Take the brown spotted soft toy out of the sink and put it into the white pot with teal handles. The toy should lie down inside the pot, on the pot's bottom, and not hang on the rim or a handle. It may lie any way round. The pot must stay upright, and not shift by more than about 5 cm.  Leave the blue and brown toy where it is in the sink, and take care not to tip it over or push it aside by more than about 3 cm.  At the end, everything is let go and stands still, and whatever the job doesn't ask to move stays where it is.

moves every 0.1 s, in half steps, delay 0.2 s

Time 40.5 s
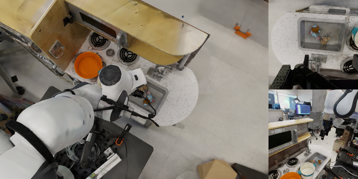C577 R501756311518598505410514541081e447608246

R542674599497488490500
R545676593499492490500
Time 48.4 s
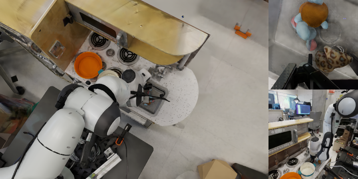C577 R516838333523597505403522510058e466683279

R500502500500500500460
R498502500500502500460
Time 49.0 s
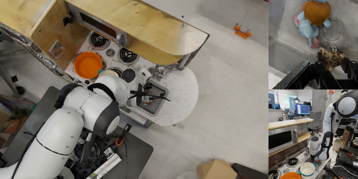C577 R516836333524597505403523509036e465682279

R465374490
R459342492
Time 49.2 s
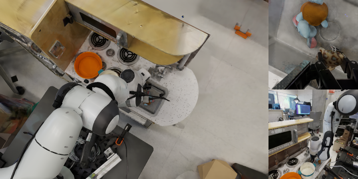C577 R515833333523597506403523509035e465678280

R443326492495504508490
R425322488492504515490
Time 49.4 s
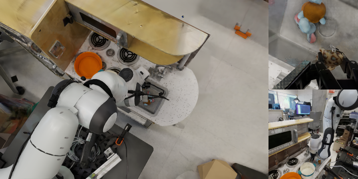C577 R513824333523597507403523508034e463669280

R397340485490504523490
R375356487489502529490
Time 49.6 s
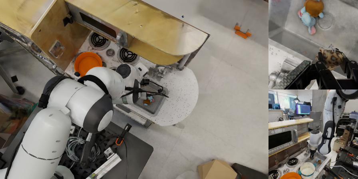C577 R508810335521598507403520510034e461655278

R354388491489502531490
R344414496489500531490
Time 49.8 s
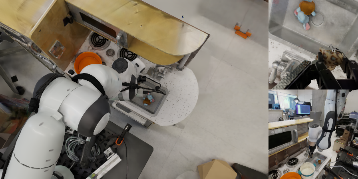C577 R501802336517598505402516510034e461647276

R349448499489500527490
R361472502490500521490
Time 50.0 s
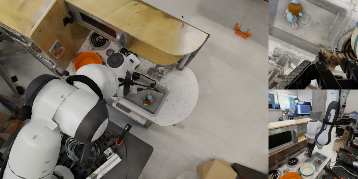C577 R490795337510599504401509510034e460640272

R391492501492502515490
R418504500495502510490
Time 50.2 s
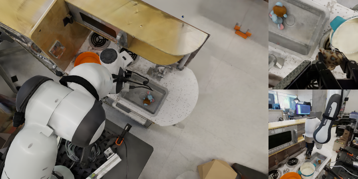C577 R478792337504600502400504509033e459636271

R446506500495504506490
R464506502496506504490
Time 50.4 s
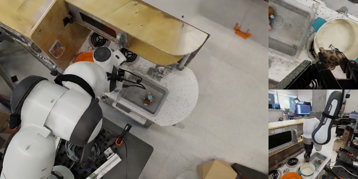C577 R471793337501600501400501508033e457635272

R481502506498506502490
R491500507498506502490
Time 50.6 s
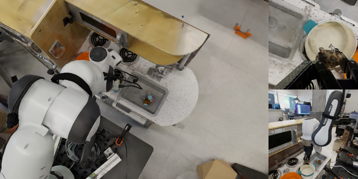C577 R468793337501600500400501507033e456635272

R497500506498506502490
R501500506498506502490
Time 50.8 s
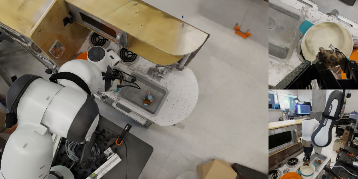C577 R466793337501600500400501508033e455635273

R501500506498506502490
R501500506498506502490
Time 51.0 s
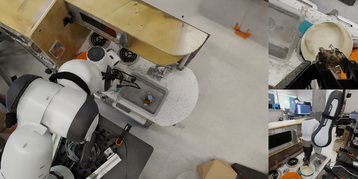C577 R466793337501600500400501508033e455635273

R501500506
R499500506
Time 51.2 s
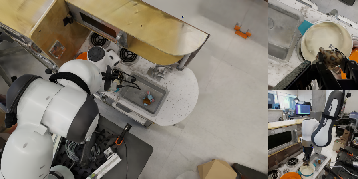C577 R467793337500600500400500509033e455635273

R499500506
R499500506
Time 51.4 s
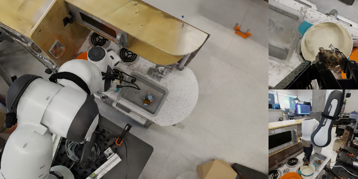C577 R467793337500600500401500510033e455635273

R499500506
hold
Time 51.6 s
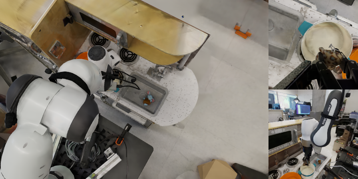C577 R467793337500600499401500510033e455635273

hold
hold
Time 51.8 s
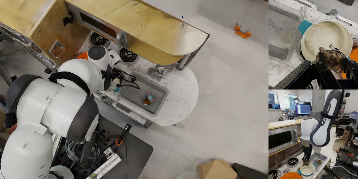C577 R467793338500600499401500510033e455635273

hold
hold
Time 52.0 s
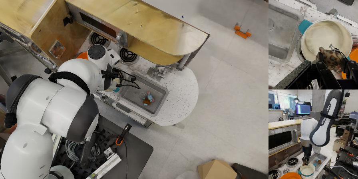C577 R467793338500600499401500510032e455636273

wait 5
R500514500
R498530500
R498556500
R500578502
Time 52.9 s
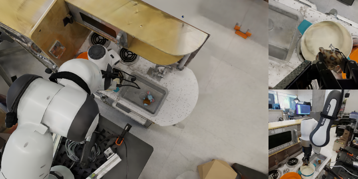C577 R466794337500600499401500510032e455637273

R502584504
R505584509504500496490
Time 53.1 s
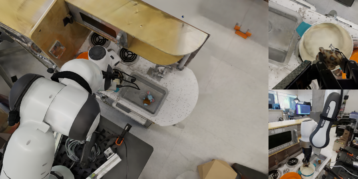C577 R466798337499600497401499511032e456640275

R507572511506500497490
R509558513506500497490
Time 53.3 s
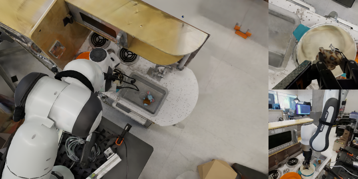C577 R465804336498600497401498510032e456644277

R511540513506500497490
R511528511505500494490
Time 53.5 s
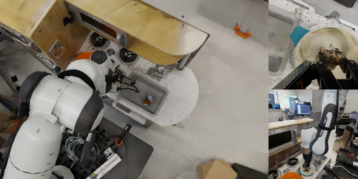C577 R465809336498600497401498510032e457648279

R511516511505500494490
R509508509505500494490
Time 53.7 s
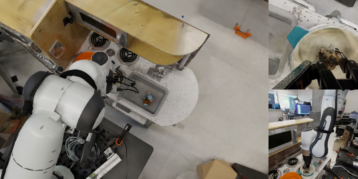C577 R465812336498600498401498510032e457650279

R507506507504500496490
R508506505
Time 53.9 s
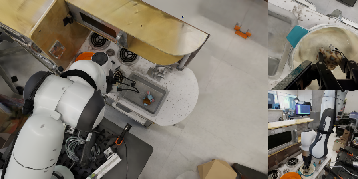C577 R465812337498600498401499510032e457651280

R508506505
R508506505
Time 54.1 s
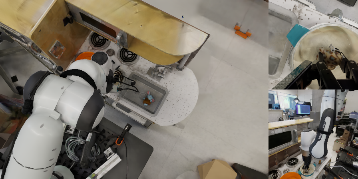C577 R465812337499600498401499510032e456651280

R508506503
R506506501
R502506500
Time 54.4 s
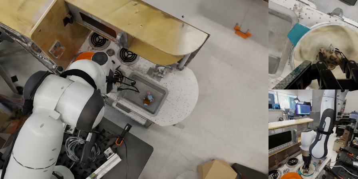C577 R466812338499600499401499510032e456651280

R502506498
R500506498
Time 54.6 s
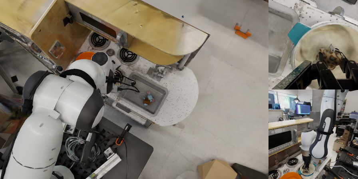C577 R466812338500600499401500511032e456651280

R500506498500500498528
R500504498500500498528
